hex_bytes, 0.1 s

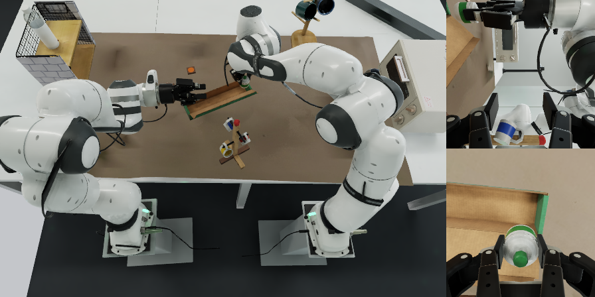R 91 957 746, 0 100 -1, 86 1 51, 42. L -72 850 608, 100 1 7, 1 -100 0, 56. Camera 1079, 0 92 40, 100 0 0

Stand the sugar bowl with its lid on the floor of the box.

80C7F48407FD7F681BF9F8008008008008008005CD
